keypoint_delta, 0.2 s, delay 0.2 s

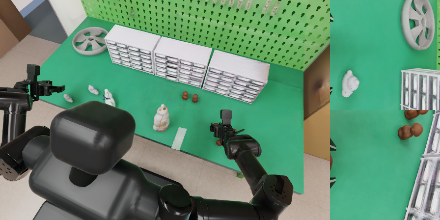R 290 983 467, -4 72 69, 100 0 5, 35. L -601 853 655, 29 64 71, 93 -1 -37, 81. Camera 1040, 0 87 50, 100 0 0

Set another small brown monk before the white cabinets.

R503493501536498504465498500 L500500500504500498496500502
